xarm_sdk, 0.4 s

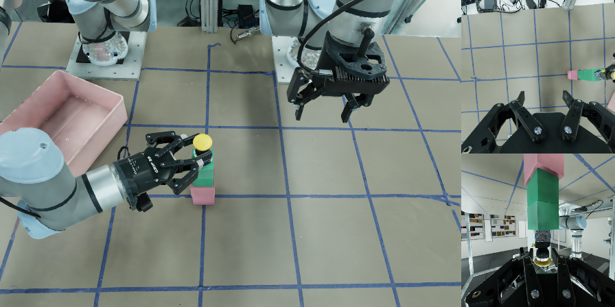R 551 -6 271, -50 86 -10, -86 -51 0, 45. L 523 227 337, 20 0 -98, -5 -100 -1, 87. Camera 865 17 797, -49 6 -87, 2 100 6
right.set_servo_cartesian([551.1, -5.9, 270.9, 179.2, 84.5, -60.5])
right.set_gripper_position(438)
left.set_servo_cartesian([523.1, 226.9, 336.9, -179.2, -11.5, -3.0])
left.set_gripper_position(841)

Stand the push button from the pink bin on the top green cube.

right.set_servo_cartesian([561.7, -24.9, 276.4, 178.9, 84.5, -60.9])
right.set_gripper_position(832)
left.set_servo_cartesian([523.0, 226.8, 337.0, -179.2, -11.5, -3.0])
left.set_gripper_position(850)
